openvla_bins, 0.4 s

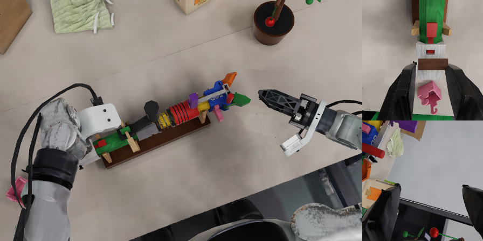R 161 -49 776, -89 -39 22, -22 -4 -97, 64. L -194 48 812, 0 29 96, 42 87 -26, 28. Camera 940, 0 -30 -96

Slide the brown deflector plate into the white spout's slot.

128 128 128 128 128 128 206 124 132 134 128 128 128 77
